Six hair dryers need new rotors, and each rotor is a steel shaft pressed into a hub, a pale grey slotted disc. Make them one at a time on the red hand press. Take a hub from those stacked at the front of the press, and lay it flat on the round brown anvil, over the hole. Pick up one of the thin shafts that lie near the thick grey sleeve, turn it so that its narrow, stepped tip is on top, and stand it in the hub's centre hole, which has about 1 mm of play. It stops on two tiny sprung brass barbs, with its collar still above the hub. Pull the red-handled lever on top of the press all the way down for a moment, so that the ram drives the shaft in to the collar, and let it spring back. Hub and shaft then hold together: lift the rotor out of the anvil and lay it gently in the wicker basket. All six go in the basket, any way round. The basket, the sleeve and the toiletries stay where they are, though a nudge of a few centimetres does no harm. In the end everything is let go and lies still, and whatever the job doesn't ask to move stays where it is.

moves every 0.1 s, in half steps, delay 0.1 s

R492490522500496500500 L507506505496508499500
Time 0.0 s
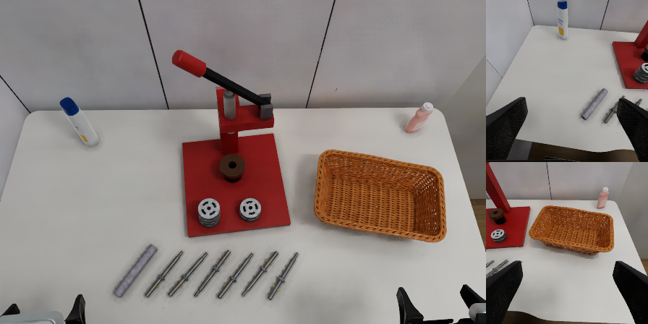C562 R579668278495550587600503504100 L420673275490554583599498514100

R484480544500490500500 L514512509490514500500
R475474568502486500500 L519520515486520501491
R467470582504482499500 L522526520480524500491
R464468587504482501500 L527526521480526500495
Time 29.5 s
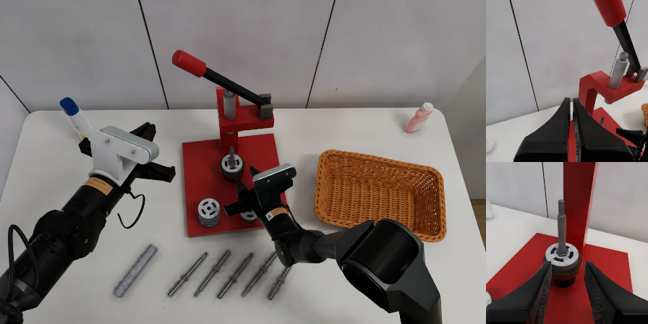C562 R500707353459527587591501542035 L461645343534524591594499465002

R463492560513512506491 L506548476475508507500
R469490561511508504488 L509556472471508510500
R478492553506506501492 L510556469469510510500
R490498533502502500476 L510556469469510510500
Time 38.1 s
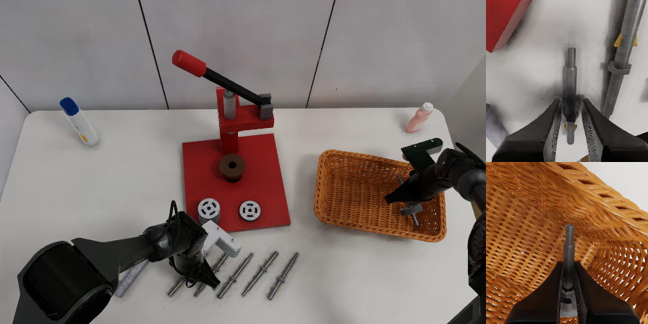C562 R600720341497599517595498531010 L470731298491599491577502436019

R491508498 L503502504
R492508500 L503502506
R491508498 L503502506
R491506498500502502518 L503500504502502500483
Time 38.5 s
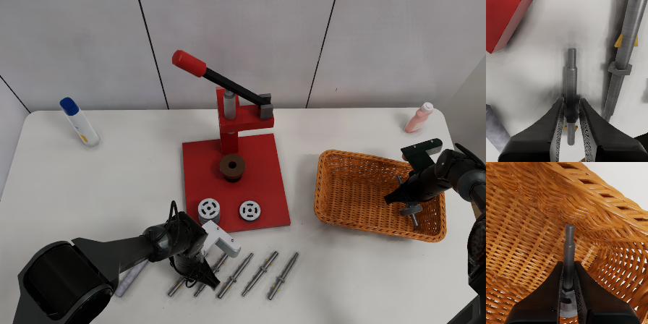C562 R599720341497598517595498531010 L470732298491599492577502436016

R494504499500500502518 L502500502502500500483
R496502501500500500514 L500500502500500500490
L500500502500500500490
R499502496 L502500502500500500490
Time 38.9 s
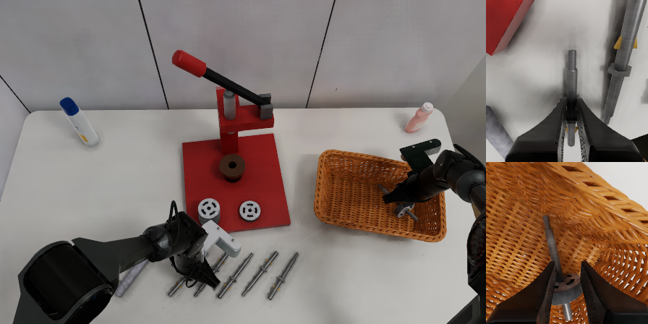C562 R599721341496598518595498530027 L470732298491599492577502436010

R501502496
R501502496
R501476496
R501452496
R498410500502500500500 L503476504
R495378507504500499500 L505454505
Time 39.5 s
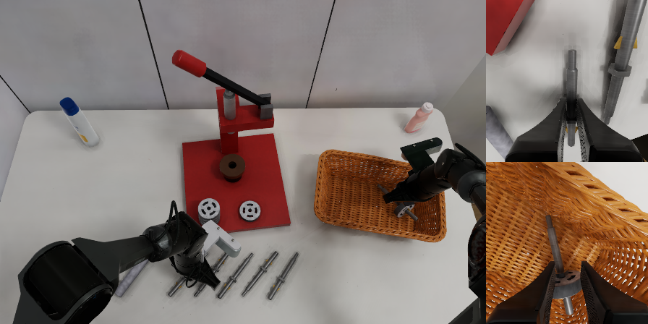C562 R598717341496598518595499530027 L470732298491599492577502436010

R478380533519498494507 L506422509502500498490
R461394550531496492507 L506396511
R449422561539494492507 L505394524510496490490
R446436566544494493500 L503404534517492482490
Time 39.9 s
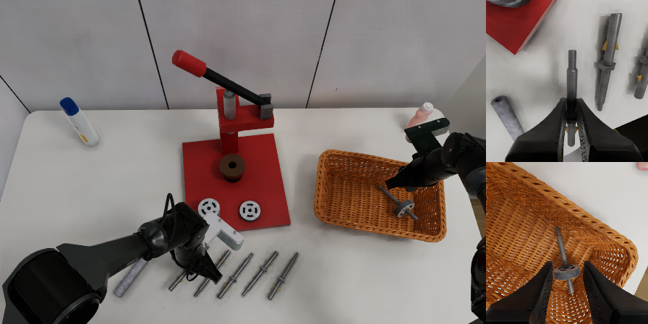C562 R593701345497596527595494531034 L472722300492599493577502436010

R458452555538496497500 L500428531517492482490
R454458546535496499500 L501446535519492482490
R448456545536494499500 L503458538520492480490
R449458541533496500500 L505466534520492480490
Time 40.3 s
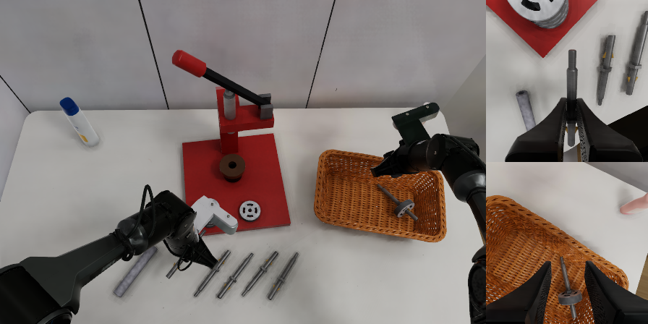C562 R585694354498589545593486533036 L471712306500600501580501440010

R441456540535494503508 L505468536522492477490
R436456537536494505508 L505468536524492477490
R439458532534494506505 L505468534522492479490
R432460530534494508505 L505466536522492479490
